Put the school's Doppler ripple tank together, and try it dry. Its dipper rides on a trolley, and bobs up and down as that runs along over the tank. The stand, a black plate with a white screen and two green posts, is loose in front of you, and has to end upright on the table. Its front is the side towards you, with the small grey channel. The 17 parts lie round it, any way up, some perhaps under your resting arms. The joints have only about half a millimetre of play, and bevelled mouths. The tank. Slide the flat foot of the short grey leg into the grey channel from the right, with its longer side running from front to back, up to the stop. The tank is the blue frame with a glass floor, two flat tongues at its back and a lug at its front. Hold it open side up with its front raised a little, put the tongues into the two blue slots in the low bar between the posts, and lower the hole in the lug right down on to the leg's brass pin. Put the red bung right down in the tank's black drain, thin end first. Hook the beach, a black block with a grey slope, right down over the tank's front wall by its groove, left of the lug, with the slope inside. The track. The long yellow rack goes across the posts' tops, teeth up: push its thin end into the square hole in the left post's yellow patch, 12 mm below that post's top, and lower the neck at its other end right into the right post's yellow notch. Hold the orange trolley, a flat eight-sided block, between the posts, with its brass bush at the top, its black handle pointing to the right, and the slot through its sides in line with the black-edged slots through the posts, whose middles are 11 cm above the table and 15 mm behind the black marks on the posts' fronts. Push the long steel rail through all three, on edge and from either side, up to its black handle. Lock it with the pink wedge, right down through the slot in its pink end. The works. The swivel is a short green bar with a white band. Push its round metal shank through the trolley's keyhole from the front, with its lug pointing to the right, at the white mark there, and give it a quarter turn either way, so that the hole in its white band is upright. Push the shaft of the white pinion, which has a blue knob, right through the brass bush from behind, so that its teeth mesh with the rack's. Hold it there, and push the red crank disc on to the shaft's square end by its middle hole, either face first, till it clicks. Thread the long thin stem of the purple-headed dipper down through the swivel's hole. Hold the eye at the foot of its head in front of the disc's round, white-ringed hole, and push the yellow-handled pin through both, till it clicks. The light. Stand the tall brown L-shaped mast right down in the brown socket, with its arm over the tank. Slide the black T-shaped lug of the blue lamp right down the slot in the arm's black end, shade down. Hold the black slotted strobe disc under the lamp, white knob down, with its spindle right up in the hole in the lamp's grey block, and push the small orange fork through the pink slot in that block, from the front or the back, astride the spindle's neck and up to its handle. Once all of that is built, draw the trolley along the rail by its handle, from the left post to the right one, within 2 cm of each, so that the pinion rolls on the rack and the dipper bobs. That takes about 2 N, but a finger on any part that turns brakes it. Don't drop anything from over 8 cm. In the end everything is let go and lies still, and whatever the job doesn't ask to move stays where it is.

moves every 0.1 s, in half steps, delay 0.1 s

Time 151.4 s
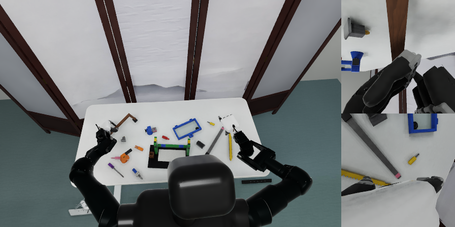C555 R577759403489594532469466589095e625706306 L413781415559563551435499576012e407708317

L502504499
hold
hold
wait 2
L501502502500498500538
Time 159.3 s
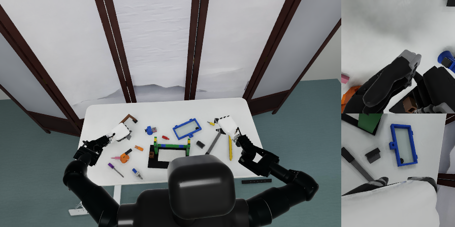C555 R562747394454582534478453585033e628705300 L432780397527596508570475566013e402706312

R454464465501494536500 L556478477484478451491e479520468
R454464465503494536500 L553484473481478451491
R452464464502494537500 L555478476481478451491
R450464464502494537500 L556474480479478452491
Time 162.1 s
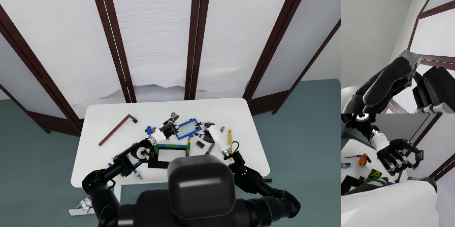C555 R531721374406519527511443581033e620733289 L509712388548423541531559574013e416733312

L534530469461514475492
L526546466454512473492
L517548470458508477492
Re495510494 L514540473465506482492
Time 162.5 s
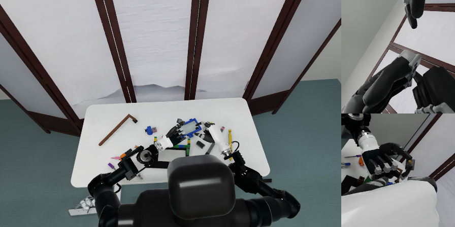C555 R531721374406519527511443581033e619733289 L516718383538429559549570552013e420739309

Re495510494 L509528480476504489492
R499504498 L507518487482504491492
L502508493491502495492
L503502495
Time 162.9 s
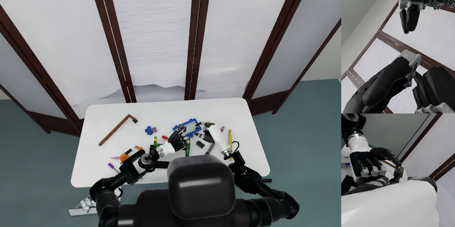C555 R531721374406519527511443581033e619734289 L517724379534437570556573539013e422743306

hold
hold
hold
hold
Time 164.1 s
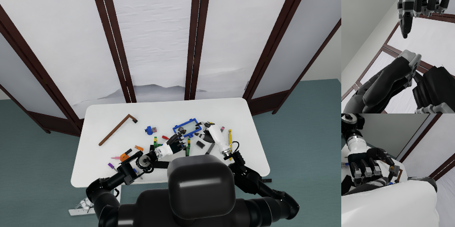C555 R531721374406519527511443581033e619734288 L516726375546430555551571548013e417740305

L477530478544512531492
L480532475544514531492
L480530475544514531492
L478528476544514531492
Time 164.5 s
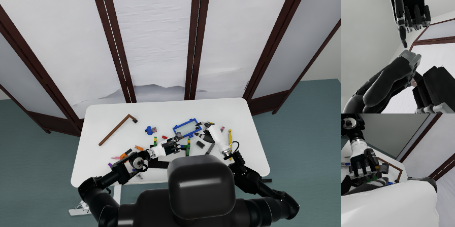C555 R531721374406519527511443581033e619734288 L513732369566429525542562566013e410734305

L478528476545514530492
L482524481540512527492
L486520486531510522492
L490514490521506516492
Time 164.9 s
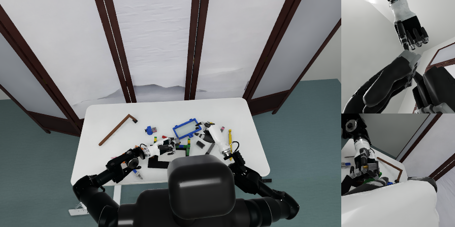C555 R531721374406519527511443581033e619734288 L510737363581441497538548579013e407730305

L489512493514504511492
L493506495508502506492
L497504500
hold
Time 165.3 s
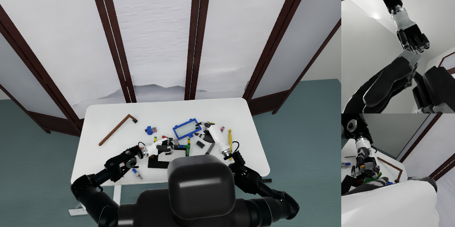C555 R531721374406519527511443581033e619734288 L509739362584447490537543582013e405728305

hold
R508508501488502507500
R517516502473502514500
R522530498456502523500
R526540494446502529500
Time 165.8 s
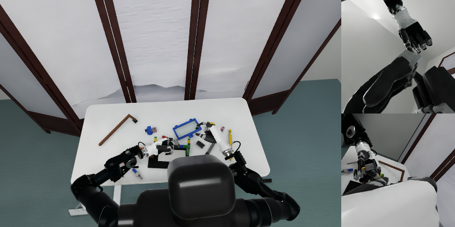C555 R533723375404515525517457589033e619734287 L509739362584447490537543582013e405728305

R519546485442498530500
R511546478441496532500
R503540475443496534500
R497538471443496534500
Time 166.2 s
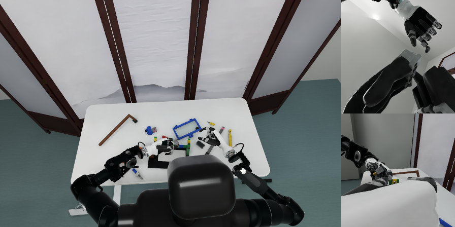C555 R537731372402500520520503598033e621733282 L509739362584447490537543582013e405727305

R492530468445496534500
R488524466445496537500
R483516467446498539500e507492496
R483512470446498539500e511486501
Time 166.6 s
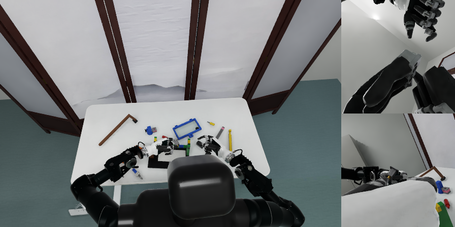C555 R535737366404481522510548587033e620734279 L509739362584447490537543582013e405727305

R485504476448500537500
R486500480449502539500
R483496483450504543500e501498502
R484496487447506543500e504494505
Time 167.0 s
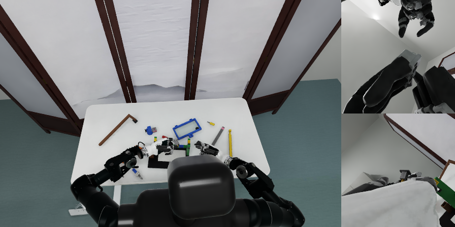C555 R531737360413463533490578562033e620734279 L509739362584447490537543582013e405727305

R491498495449508539500
R489494499450508540500
R484498500448510540500e488514504
R484500503446512541500e491510508
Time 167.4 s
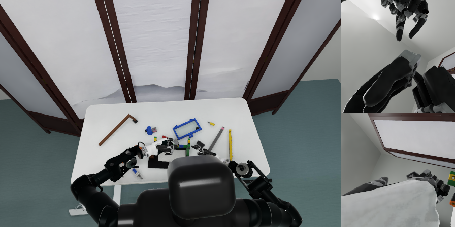C555 R529736359430455555466589529033e618737279 L509739362584447490537543582013e405727305

R485506504447512536500
R480510504447512536500
R472514500444510536500
R465522495441508535500e507490531
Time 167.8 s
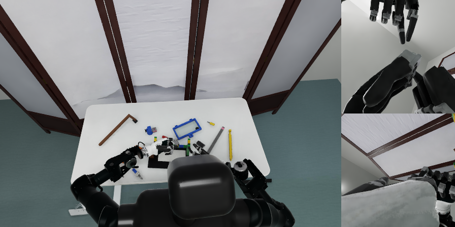C555 R525738360447466578442582497033e614741280 L509739362584447490537543582013e405727305

R461528490445504524500
R455530485447502517500
R454510494465500513500e490500547
R462490510484498505500
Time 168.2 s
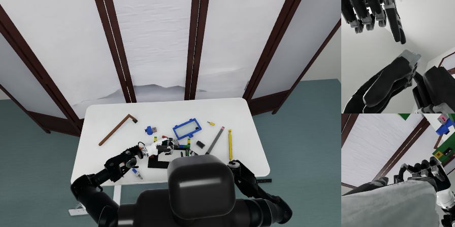C555 R516745357455492589428562469033e613741286 L509739362584447490537543582013e405727305

R474484516
R480482514
R486488511e513472538
R491490508e520464538
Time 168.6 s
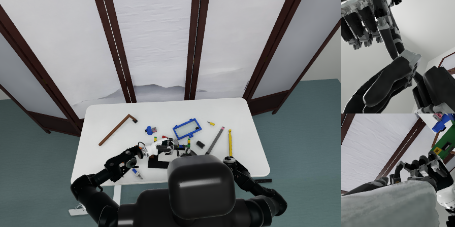C555 R511743360454496589427558465033e611741293 L509739362584447490537543582013e405727305

R503492510
hold
hold
hold
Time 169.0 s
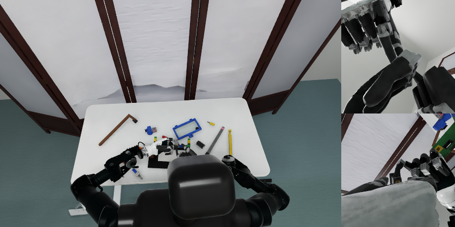C555 R511742361454496589427559465033e613737298 L509739362584447490537543582013e405727305

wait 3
R494494505
R489490512
R487488513
R487488513500500503500e507470533
R486488511e510462538
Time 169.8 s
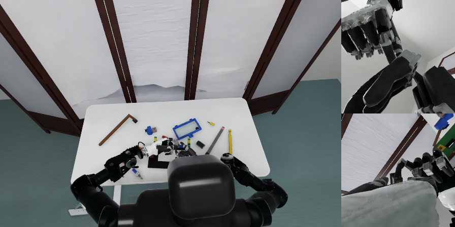C555 R509741362454497589427558464033e612737300 L509739362584447490537543582013e405727305

R495480522
R496490511
R497496503
Re504492505
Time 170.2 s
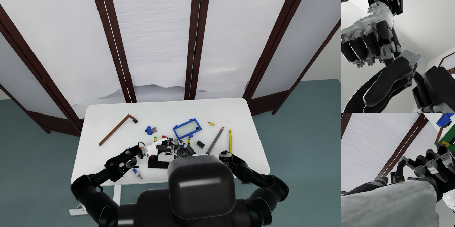C555 R508739365455496589427558465033e613732305 L509739362584447490537543582013e405727305

hold
hold
hold
hold
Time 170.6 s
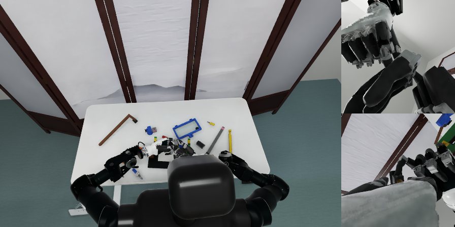C555 R508738365454496589427558465033e613731306 L509739362584447490537543582012e405727305

hold
hold
R500500500500500500468
R499500498500500500468
R500500500500500500488
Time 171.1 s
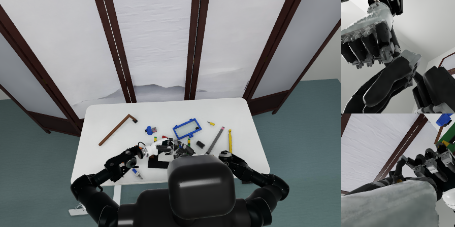C555 R507738365454496589427558465016e613731306 L509739362584447490537543582012e405727305

R500500500500500500488
R500500500500500500488
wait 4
L498500501500500500523
L498500501500500500523
L500500500500500500513
hold
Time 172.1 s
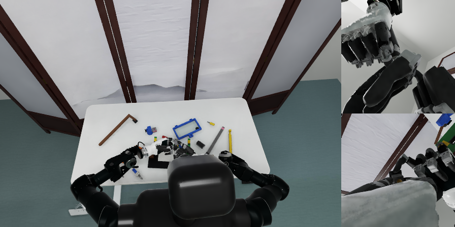C555 R507738365454496589427558465016e613731306 L508739362585448490537543582023e405727305

hold
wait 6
L484510503
L471518503
L467526507
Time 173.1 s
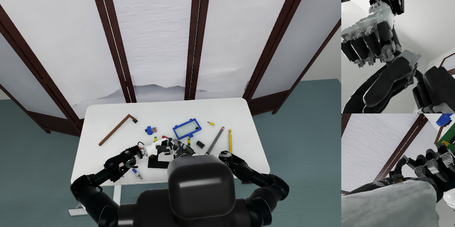C555 R507738365454496589427558465016e613731306 L507740362584447489538543582024e405727305

L480516504
L483514504
L481514502
L481514505
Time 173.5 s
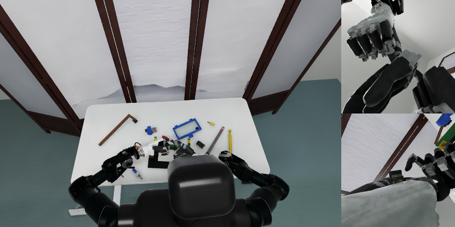C555 R507738365454496589427558465016e613731306 L503742363584447489538543582024e404727303

L484512503
L484512503
L484512503
L484512503
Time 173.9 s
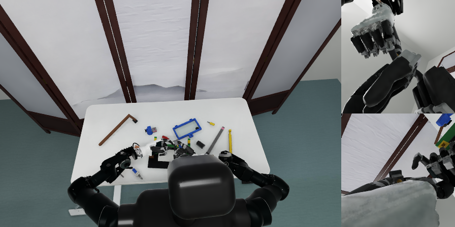C555 R507738365454496589427558465016e613731306 L500744363584447489538543582024e403727303

L488510502
L494508502
L496504501
hold
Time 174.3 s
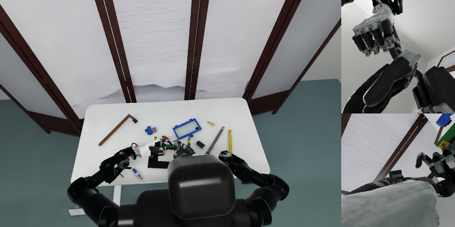C555 R507738365454496589427558465016e613731306 L499745363584447490537543582024e402727302

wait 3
L484482503501494502500
L470464504504490505500
L449448508507486505500
Re511472514 L435440509508482506500
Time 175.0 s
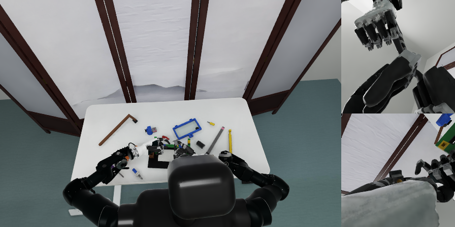C555 R507738365454496589427558465016e613731306 L495740364585449493533542584024e399723299

R501488507512500496490e512464521 L421450510506478508500
R505468522526502491490 L412462512506478508500
R499458521540502488490 L406470512508478509500
R500448526549504484490 L405472513508480509500
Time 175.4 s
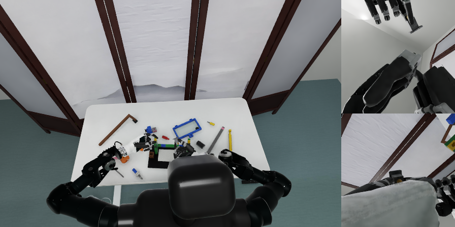C555 R508734368455486588429566474016e614727309 L479730366588452503518539590024e391712290

R499442527553506483490e500466528 L406484512506480508500
R497440528553506483490e498464530 L409492512506480508500
R500434531553506483490 L426508511505484506500
R498438530553508483490 L442518508504486505500
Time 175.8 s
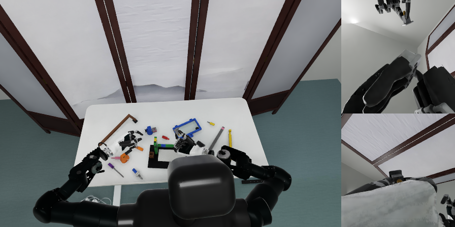C555 R509722375455459579439579507016e614722314 L461727368589456512504535594024e388703282

R498442530552508481490 L460524504503490503500
R496442527550508482490 L467522504501492504500
R490454513543506486490 L484512503
R483470498532500489490 L496504501
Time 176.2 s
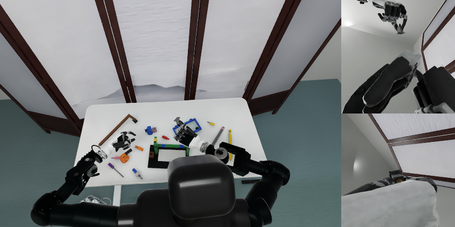C555 R509710381453437562452577542016e612718318 L453731369589458518497533594024e388702280

R475500469530494483490
R471522449531492478490
R466542433534490472490
R465552425540488467490
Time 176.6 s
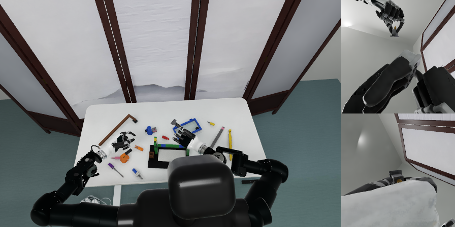C555 R505710375442432544463571560016e611717320 L453731370589458518497533594024e388702280

R465554423542484469490
R466552424542484469490
R467552428541482471490
R467548431543480473490e491510502
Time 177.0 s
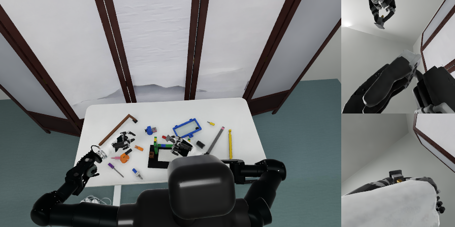C555 R498721360423438516472555579016e609718320 L453731370589458518496533594024e388702280

R471550436543480473490e491510502
R473560435540480473490
R473552439544478475490
R473546439546476478490
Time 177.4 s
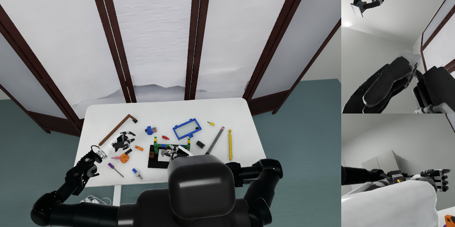C555 R493730347412455486469531590016e607719322 L453731370589458518496533594024e388702280

R480552447546476478490e488504507
R482556453545476476490e490506503
R498574473541482474490
R508576488544484475490
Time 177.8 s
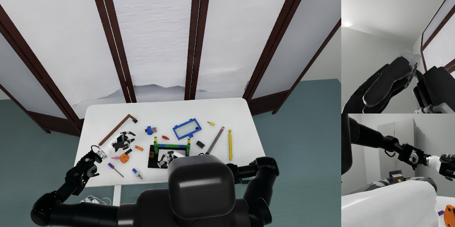C555 R489740337411479459458502591016e605718324 L453731370589458518496533594024e388702280

R519568510548486474490
R524562519550488472490e506488501
R529560526548488471490e509490498
R534568526543490470490
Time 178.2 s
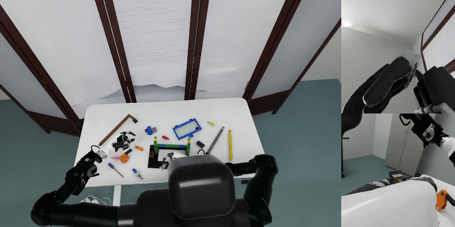C555 R491752339415513449448476582016e604716326 L453731370589458518496533594024e388702280

R533564527546486471490
R531560529547484469490
R530558530544482469490e498486507
R528556528544480469490e497490505
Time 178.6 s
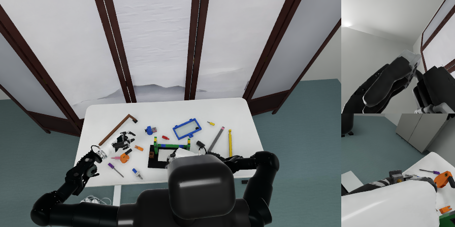C555 R497763344426547452434461564016e603712328 L453731370589458518496533594024e388702280

R534564529540482467490
R531560529540478467490
R530556530542476466490
R530556527539476466490e480488514
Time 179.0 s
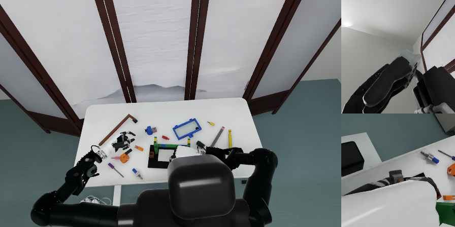C555 R503774350446575462417460538016e600709330 L453731370589458518496533594024e388702280

R528558528539474466490e479494512
R530566527536474465490
R518550516521484478490
R508534509507494489490
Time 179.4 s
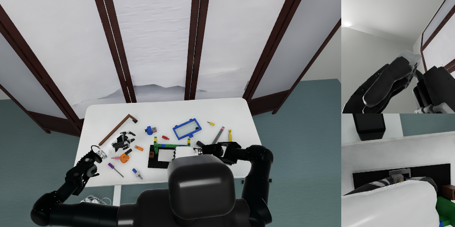C555 R507785355469592477405471512016e596708333 L453731370589458518496533594024e388702280

R508530501501498492490
R509528498499500493490
R510520500e503512495
R512514498498502494490e506510495
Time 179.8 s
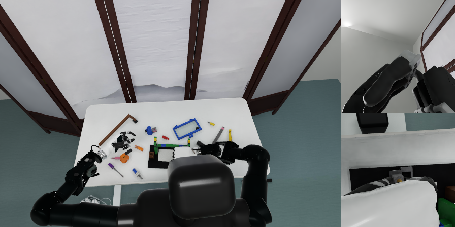C555 R506788356472594479404473508016e593709333 L453731370589458518496533594024e388702280

R516514497496504495490
R514512499
R513512500
R511510501
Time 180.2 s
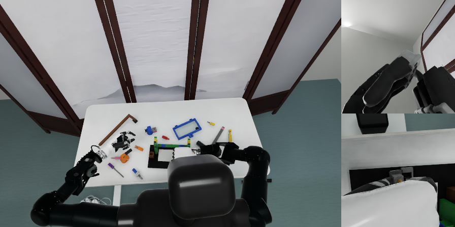C555 R507789356472594479404473509016e594710333 L453731370589458518496533594024e388702280

R510508502
R506504501
R504502502
hold
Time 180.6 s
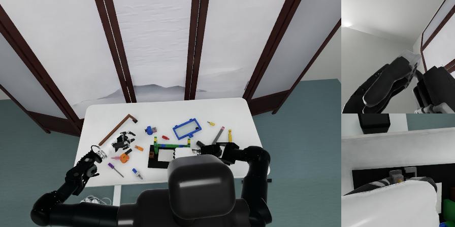C555 R508790356473594479404475510016e594710333 L453731370589458518496533594024e388702280

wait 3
R500506500
R500510500502502499490
R497512500
R495512497
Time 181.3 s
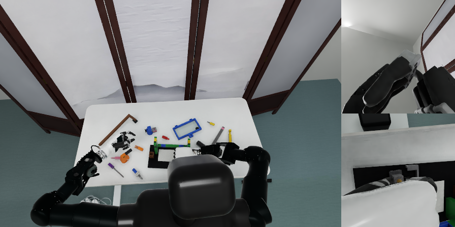C555 R508791357474594480404475511016e594711333 L453731370589458518496533594024e388702280

R497510497
R498506494
R497502497
R497500497
